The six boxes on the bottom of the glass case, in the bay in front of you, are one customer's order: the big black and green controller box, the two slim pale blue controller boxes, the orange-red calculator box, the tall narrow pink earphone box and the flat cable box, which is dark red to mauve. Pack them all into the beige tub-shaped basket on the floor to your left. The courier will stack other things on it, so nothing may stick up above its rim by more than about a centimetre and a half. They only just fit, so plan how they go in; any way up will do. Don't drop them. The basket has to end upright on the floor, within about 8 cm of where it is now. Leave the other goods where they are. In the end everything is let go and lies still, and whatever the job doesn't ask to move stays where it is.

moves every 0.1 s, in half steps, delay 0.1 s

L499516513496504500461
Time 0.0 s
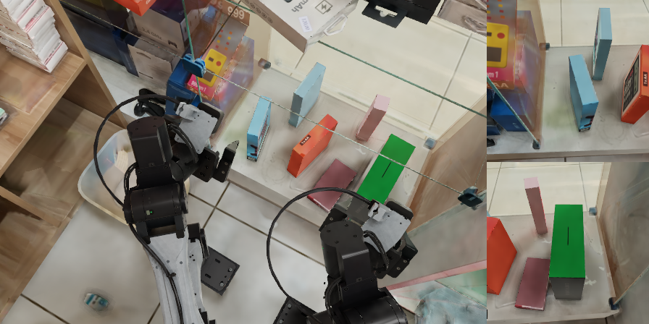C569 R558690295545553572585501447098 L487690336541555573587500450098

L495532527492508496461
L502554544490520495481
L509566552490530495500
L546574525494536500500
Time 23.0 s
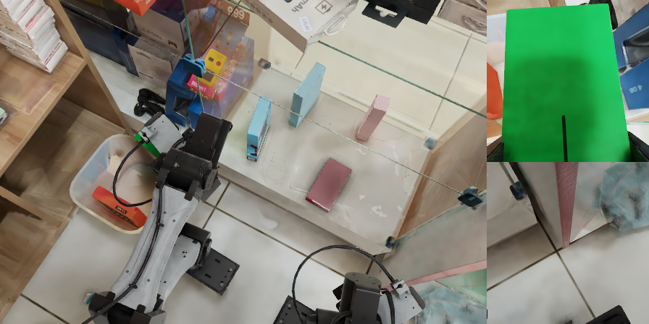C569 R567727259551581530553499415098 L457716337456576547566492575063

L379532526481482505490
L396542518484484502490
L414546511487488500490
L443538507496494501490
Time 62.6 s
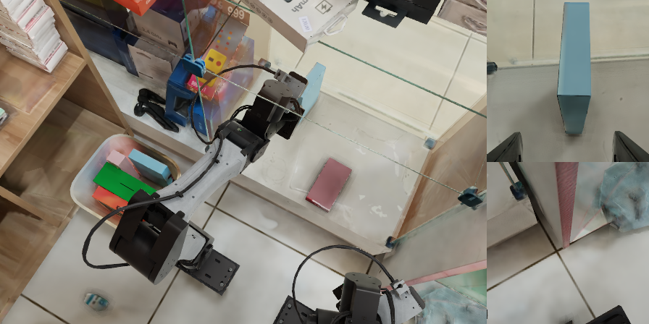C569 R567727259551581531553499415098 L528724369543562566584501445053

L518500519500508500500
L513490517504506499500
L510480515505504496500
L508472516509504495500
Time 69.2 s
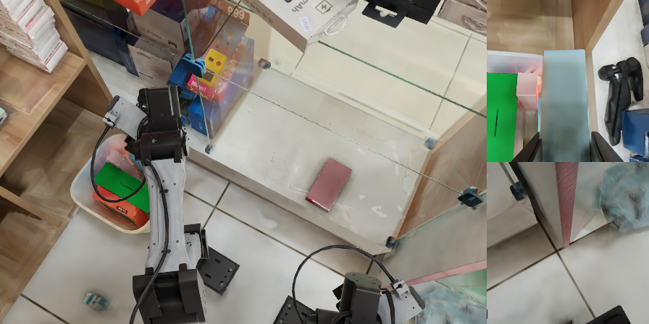C569 R567727259551581531553499415098 L443719348447573543549485586027

hold
hold
L494494483501498502490
L488488468497498503490
L479490455492500507490
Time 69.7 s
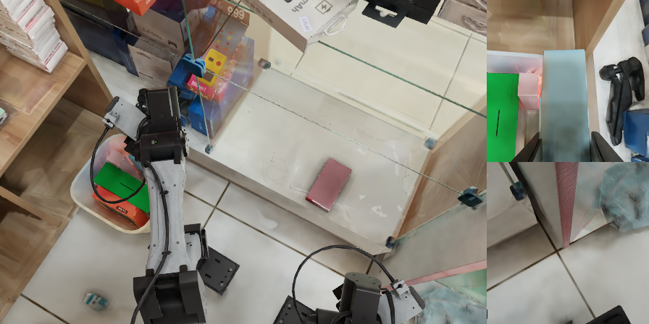C569 R567727259551581531553499415098 L442719346446573542549486586027

L471496451485502510490
L475520462483502511490
L482542475482504509490
L489546489487504505490
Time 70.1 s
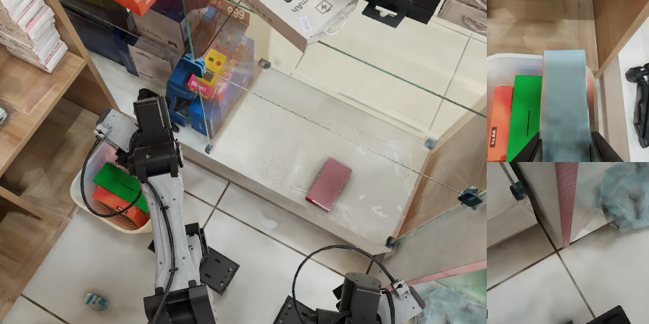C569 R567727259551581531553499415098 L438721339443573537549494587027

L492536495493502503490
L496516500
L498506501
hold
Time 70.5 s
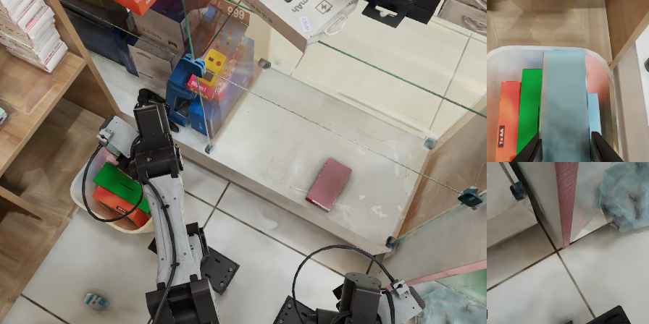C569 R567727259551581531553499415098 L437726338442574535549498587027

hold
L498502505
L495506510
L495508510
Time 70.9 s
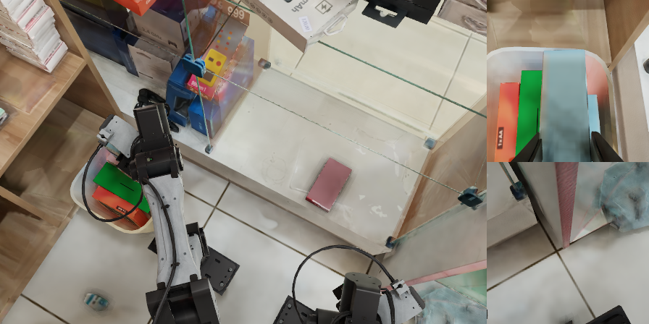C569 R567727259551581531553499415098 L436726339442573536549497587027

L496516508
L500520504
L501518502
L501518502
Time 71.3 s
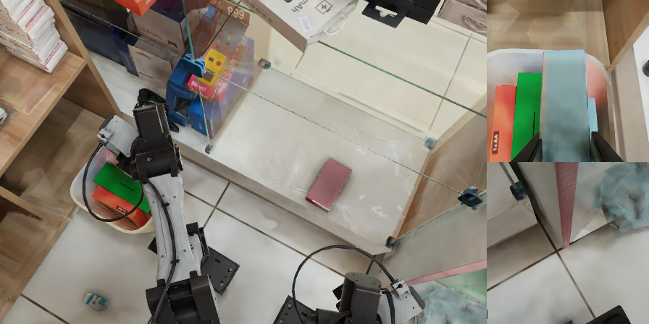C569 R567727259551581531553499415098 L436727340442573536549496587027

L501520504
L503522501
L504528499493502498490
L506532498492502496490
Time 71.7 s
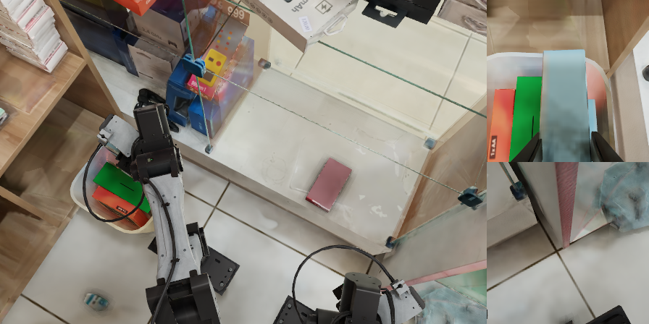C569 R567727259551581531553499415098 L435728340440571537549496587027

L507532497492502496490
L509538496492502495490
L500500500500500500490
L500500500
